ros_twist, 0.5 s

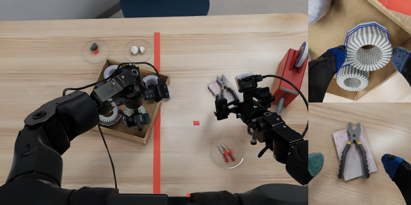R 371 -207 58, 74 22 -64, 29 -96 0, 80. L 312 69 50, 0 1 -100, -97 -23 0, 62. Camera -1 -11 865, 39 3 -92, 2 -100 -3

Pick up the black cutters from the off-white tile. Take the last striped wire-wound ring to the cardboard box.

right_twist: {linear: {x: 0.000, y: 0.000, z: 0.000}, angular: {x: 0.00, y: 0.00, z: 0.00}}
right_gripper: {position: 0.080}
left_twist: {linear: {x: 0.002, y: 0.002, z: -0.002}, angular: {x: 0.00, y: -0.01, z: 0.00}}
left_gripper: {position: 0.073}
